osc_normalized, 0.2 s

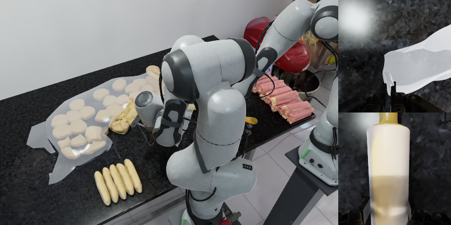R 413 -88 35, 0 -2 -100, 67 -74 1, 58. L 377 258 61, 12 -28 -95, 44 -84 30, 9. Camera -327 629 1057, 61 -34 -72, -49 -87 0

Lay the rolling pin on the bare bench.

[0.078, -0.018, -0.004, -0.002, 0.003, -0.023, 0.58, -0.013, 0.058, -0.002, -0.011, 0.023, -0.018, 1.00]
